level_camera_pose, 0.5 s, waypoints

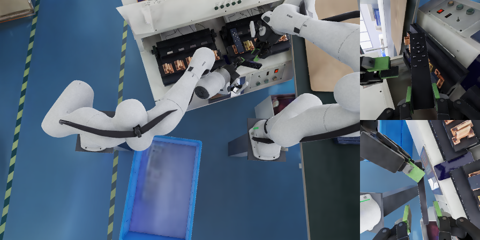R 386 1051 549, -31 90 -32, -6 31 95, 42. L 317 1086 533, 64 44 63, -31 90 -31, 35. Camera 1258, 1 98 20, 100 -1 0
R596763387469590468494531595042 L579772383564544563469590469035

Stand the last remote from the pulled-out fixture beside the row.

R593772384469590468495532595042 L579772383564544563469590469015
